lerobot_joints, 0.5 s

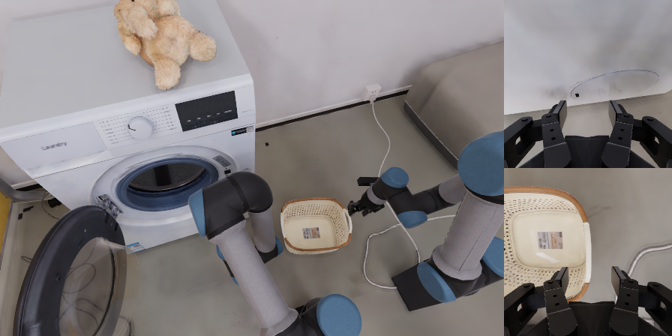R joints -179 -69 150 -173 -82 16, 322 -76 242, 3 14 -99, -25 -96 -14, 51. L joints -167 -19 123 -231 -103 17, 497 449 96, 62 -8 -78, -14 -99 0, 51. Camera -1 486 1371, 50 -16 -85, -31 -95 0
{"right_j1.pos": -178.8, "right_j2.pos": -68.9, "right_j3.pos": 149.5, "right_j4.pos": -172.6, "right_j5.pos": -82.0, "right_j6.pos": 16.1, "right_grip.pos": 60, "left_j1.pos": -166.8, "left_j2.pos": -18.6, "left_j3.pos": 123.0, "left_j4.pos": -230.7, "left_j5.pos": -102.9, "left_j6.pos": 17.0, "left_grip.pos": 60}

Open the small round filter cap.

{"right_j1.pos": -178.8, "right_j2.pos": -68.9, "right_j3.pos": 149.5, "right_j4.pos": -172.6, "right_j5.pos": -82.0, "right_j6.pos": 16.1, "right_grip.pos": 60, "left_j1.pos": -167.3, "left_j2.pos": -18.5, "left_j3.pos": 122.5, "left_j4.pos": -230.2, "left_j5.pos": -102.6, "left_j6.pos": 16.6, "left_grip.pos": 60}
